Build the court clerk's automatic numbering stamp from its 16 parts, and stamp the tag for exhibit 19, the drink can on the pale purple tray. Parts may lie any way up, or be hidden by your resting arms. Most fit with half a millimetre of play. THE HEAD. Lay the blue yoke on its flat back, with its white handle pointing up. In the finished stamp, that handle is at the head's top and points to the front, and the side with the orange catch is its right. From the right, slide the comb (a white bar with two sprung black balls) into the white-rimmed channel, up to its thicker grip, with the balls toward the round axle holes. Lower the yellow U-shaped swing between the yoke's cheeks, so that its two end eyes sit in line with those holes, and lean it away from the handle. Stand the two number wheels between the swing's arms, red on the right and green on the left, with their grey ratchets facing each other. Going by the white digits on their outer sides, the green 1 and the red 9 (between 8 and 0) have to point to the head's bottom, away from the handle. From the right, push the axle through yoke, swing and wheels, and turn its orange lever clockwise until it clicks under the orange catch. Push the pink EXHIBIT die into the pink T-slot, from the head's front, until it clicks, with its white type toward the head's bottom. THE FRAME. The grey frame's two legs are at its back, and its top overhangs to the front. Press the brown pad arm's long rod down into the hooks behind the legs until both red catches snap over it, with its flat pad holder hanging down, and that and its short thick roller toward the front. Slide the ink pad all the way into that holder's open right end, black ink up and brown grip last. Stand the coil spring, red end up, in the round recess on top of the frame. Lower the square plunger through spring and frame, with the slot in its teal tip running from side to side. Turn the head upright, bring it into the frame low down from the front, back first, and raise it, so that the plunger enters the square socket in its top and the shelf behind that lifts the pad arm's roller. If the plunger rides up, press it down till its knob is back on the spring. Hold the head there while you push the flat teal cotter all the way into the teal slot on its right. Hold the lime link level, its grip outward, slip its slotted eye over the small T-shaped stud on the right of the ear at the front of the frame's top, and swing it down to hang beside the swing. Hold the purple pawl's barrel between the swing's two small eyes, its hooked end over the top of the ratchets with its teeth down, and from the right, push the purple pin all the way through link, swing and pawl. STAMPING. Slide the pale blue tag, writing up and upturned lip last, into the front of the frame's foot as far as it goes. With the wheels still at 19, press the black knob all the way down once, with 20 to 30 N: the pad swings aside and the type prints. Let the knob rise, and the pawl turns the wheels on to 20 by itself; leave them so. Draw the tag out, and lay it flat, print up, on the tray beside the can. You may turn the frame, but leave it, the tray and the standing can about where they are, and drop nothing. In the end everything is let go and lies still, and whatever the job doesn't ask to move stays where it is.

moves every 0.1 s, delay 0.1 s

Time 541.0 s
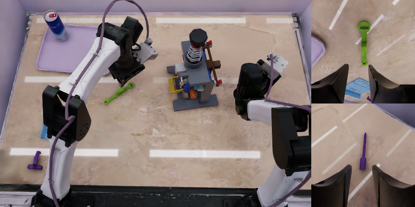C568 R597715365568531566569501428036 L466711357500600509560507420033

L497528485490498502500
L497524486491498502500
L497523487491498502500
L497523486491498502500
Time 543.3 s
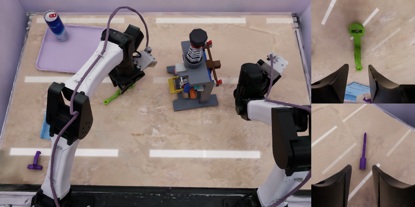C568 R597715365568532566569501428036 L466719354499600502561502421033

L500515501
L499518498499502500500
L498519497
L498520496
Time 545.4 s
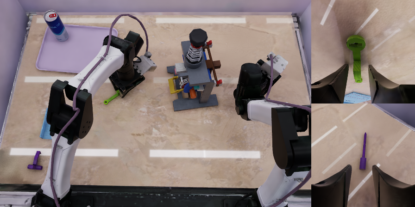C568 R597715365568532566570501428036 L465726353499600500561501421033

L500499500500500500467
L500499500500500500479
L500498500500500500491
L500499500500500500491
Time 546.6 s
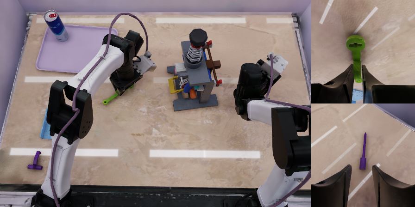C568 R597715365568532566570501428036 L465723353499600499561500421011

L501472502
L501478501
L500483501
L500486500
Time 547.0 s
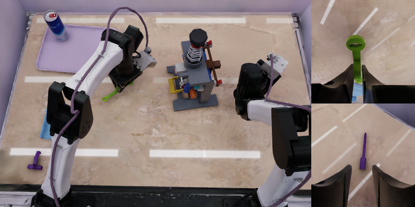C568 R597715365568532566570501428036 L465719353499600500561500421011

L501487501
L501488501
L501488502
L501489502
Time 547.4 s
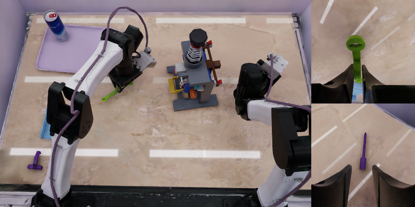C568 R597715365568532566570501428036 L465719353498600499561500421011

L501489502
L500492502
L500493501
L500494501
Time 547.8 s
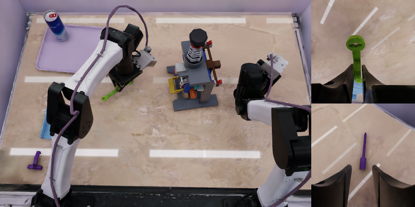C568 R597715365568532566570501428036 L465718353499600500561500421011

L500494501
L500495501
L500496501
L500498501
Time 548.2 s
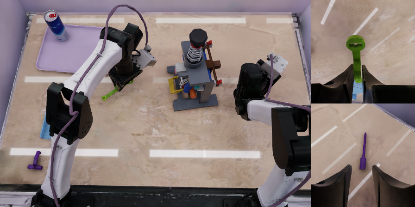C568 R597715365568532566570501428036 L465716353499600501561501421011

hold
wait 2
L496503498499500502490
L493506496498501503490
L483498493497500505490
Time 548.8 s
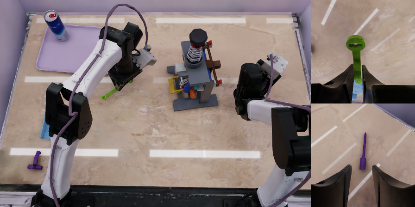C568 R597715365568532566570501428036 L465716353499600501561501421011

L474490489496499506490
L466482486496499506490
L461477484495498507490
L455469483497498507490
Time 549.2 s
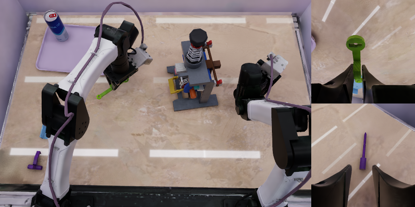C568 R597715365568532566570501428036 L459711352496600501563503422011

L452463482499498508490
L465470484502502508490
L480478488505506508490
L495488492507510508490
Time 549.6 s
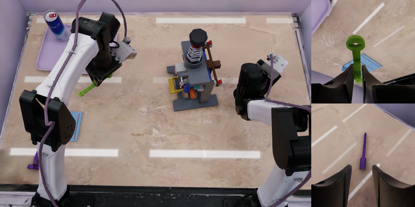C568 R597715365568532566570501428036 L448699350492600505564509424011

L503496496508512507490
L509499496511514509490
L511497496514516510490
L514496496517518512490
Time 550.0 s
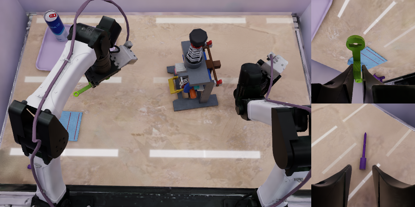C568 R597715365568532566570501428036 L449694345486598515553521418011

L518496499519519512490
L520498501520518512490
L520501503520517512490
L521502503521516512490
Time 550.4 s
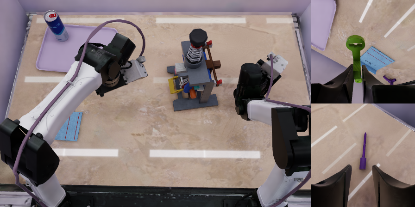C568 R597715365568532566570501428036 L455691341483592535534539414011

L523502503522516512490
L525500502523515511490
L526499502524515511490
L527498502525513510490
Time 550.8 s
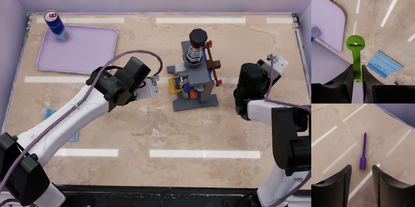C568 R597715365568532566570501428036 L463690337483582554514556419011

L527497501525512510490
L528496500526511510490
L529495499527510509490
L530494497528509509490
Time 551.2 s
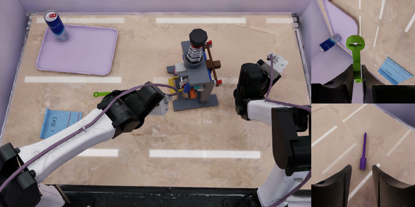C568 R597715365568532566570501428036 L471690334487568572496572431011

L530492496529508507490
L532494494529507507490
L533496492530505507490
L536494490531503505490
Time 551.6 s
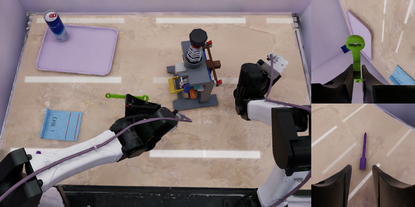C568 R597715365568532566570501428036 L482689330493549587483585451011

L538496488531502504490
L539496487528499501490
L538492487526497498490
L537488488524495494490
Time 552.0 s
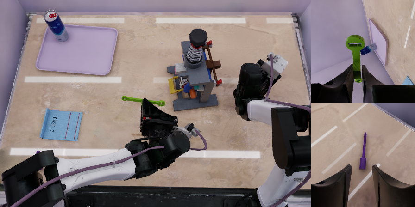C568 R597715365568532566570501428036 L495687326499525597478594475011

L532489493522490489490
L529491498521487485490
L521492509517485481490
L512494514514485480490
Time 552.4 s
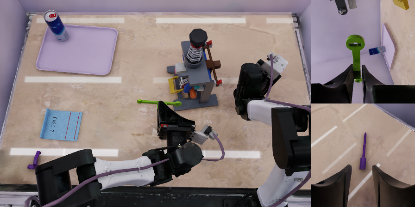C568 R597715365568532566570501428036 L506684325494507600487599493011

L504495515510487482490
L500499511507490487490
L497505511504494493490
L498510510501497498490
